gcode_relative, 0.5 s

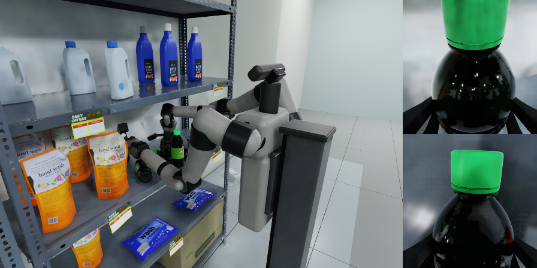R 596 -64 23, 2 11 -99, 57 -82 -7, 62. L 758 102 100, 94 -30 -18, -30 -95 0, 61. Base. Camera -267 679 552, 61 -72 -34, -76 -65 0

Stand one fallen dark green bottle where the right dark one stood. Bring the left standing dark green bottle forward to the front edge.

T1 G91 G1 X0.7 Y2.1 Z4.7 A0.8 B-0.4 C0.0 S21.3
T2 G91 G1 X-0.6 Y-0.3 Z6.6 A0.0 B-0.2 C0.0 S21.1
